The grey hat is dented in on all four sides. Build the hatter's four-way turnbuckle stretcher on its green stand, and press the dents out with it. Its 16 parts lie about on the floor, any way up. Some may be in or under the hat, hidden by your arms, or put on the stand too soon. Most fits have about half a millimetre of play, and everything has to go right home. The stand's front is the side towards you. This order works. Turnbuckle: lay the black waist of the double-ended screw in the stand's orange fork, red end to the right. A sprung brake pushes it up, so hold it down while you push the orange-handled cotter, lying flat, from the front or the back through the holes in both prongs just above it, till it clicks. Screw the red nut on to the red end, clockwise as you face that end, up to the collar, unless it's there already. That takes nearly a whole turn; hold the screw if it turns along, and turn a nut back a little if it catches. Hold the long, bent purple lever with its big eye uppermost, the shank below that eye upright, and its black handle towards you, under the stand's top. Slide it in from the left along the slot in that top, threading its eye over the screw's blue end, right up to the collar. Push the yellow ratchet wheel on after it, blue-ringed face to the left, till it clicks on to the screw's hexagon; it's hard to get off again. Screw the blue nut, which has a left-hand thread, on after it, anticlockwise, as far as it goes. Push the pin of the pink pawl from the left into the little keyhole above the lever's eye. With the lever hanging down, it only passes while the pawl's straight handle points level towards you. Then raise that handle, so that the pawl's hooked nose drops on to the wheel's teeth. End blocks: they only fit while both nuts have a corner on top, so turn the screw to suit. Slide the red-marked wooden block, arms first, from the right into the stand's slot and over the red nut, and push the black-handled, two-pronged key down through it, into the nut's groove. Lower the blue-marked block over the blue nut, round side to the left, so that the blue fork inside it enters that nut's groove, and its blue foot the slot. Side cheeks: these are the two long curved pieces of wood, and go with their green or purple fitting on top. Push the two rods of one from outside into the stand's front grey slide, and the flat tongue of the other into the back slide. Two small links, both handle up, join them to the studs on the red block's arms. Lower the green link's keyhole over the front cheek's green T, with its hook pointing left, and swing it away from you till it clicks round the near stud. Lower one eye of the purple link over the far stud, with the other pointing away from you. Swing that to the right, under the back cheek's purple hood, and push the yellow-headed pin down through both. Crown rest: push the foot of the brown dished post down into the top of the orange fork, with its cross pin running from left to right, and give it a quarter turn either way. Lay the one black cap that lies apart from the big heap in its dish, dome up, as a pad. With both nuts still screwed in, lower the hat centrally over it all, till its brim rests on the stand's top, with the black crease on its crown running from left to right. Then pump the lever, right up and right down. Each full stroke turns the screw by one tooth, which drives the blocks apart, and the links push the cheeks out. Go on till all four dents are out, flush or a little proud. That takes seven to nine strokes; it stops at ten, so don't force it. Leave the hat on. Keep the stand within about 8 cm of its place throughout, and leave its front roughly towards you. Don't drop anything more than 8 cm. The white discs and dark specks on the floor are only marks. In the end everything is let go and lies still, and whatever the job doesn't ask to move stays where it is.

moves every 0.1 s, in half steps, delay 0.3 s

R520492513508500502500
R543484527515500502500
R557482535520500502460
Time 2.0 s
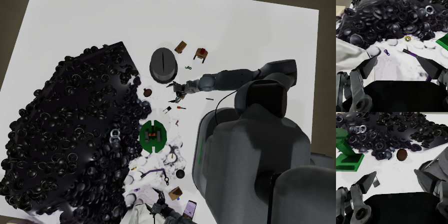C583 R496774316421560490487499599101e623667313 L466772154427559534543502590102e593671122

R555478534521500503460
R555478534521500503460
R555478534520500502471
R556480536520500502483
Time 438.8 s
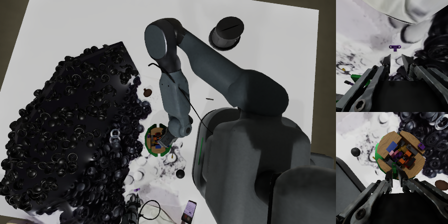C583 R495748243478595480428498569015e497621330 L445784150493596526404501472030e497638104

L502502496
L502502496
L502502496
L502502496
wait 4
L500516500498500501491
L499530503498500501491
L503522505497500499493
L500518504
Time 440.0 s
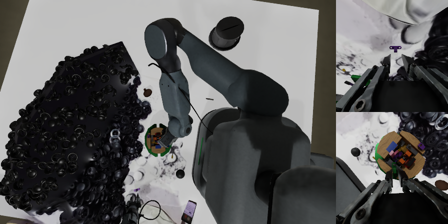C583 R495748243478595480428498569015e497621330 L445784150493597525404501472029e497638104

L498520508
L501522509
L499512506
L498510504
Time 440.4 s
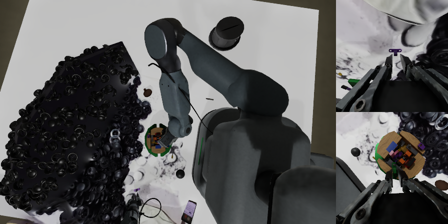C583 R495748243478595480428498569015e497621330 L445789150493597523404500472021e496641106

L497510507
L497512507
L497512507
L497512507
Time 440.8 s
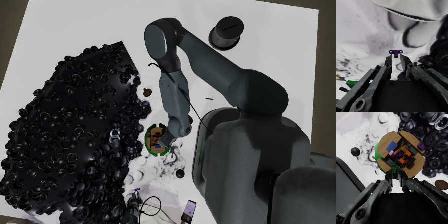C583 R495748243478595480428498569015e497621330 L445792151493597523404500472021e495643108

L497506507503500501479
L496500505503500501479
L498498504500498500489
L498498504500498500491
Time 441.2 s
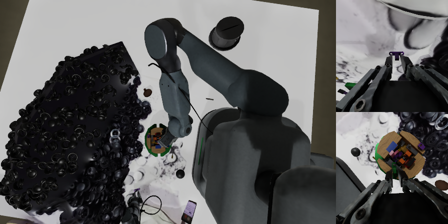C583 R495748243478595480428498569015e497621330 L445795151493597523404500473016e494645110

L499498506500500500490
L499498506502500499490
L499498506
L499498506
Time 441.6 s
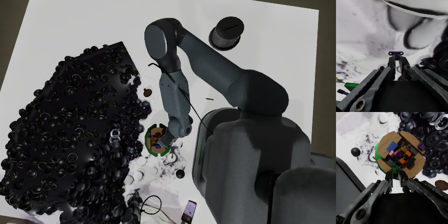C583 R495748243478595480428498569015e497621330 L445795151493597523404500472010e494645110

L497498507
L497498507
L499498506
L499498506
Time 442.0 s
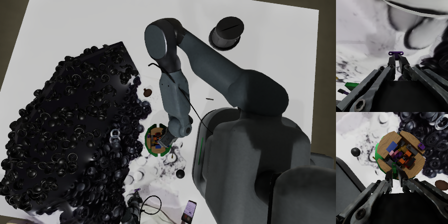C583 R495748243478595480428498569015e497621330 L445795151494597524404500472010e494645109

L497498507
L497498507
L499498506
L499498506
L497498507
L497498507
L499498506
R501492502 L498468508
R504484502 L499438510
R504484502 L498446515
R503482505 L508460542503504501490
R504476507 L517460560
R503480505 L512468552
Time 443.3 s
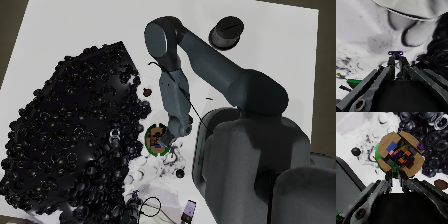C583 R496746244478595480428498569015e498620331 L445788150493597523404500471010e495641107

R502484506496500500500 L512470556504506500490
R499482510491500501500 L513466558
R496490512487500501500 L515460573503506501490
R494496509486500500500 L518458574503506501490
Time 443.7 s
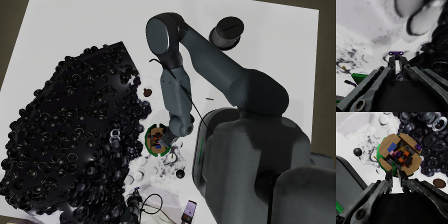C583 R496743244478595479428499569015e499618333 L447782158494597523404500473010e496637105

R494504513488502500500 L518458574503506501490
R489504512488502503500e538502533 L518458574504506500490
R493506511487502501500e539504532 L518458576504506500490
R493508511487502499500 L518458576
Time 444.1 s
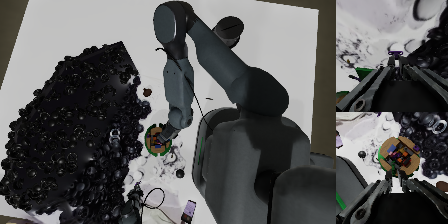C583 R495741245478593470427505568015e506615340 L450776169494597523403500477010e495636105

R493508511487502499500 L518458576503506501490
R489508512487502501500 L518458574503506501490
R490508514487502501500 L519456575503506501490
R492508514488502500500 L521458574504506500490
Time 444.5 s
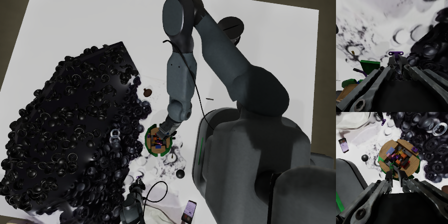C583 R494742246477589460427512568015e513615345 L454769182495597523402500479010e493635106

R491508513488502500500 L519458575504506500490
R490508511487502501500 L518458569502506499490e469488526
R491508513487502501500 L518456574503506501490e463482531
R492510514488502500500 L519458568501506502490
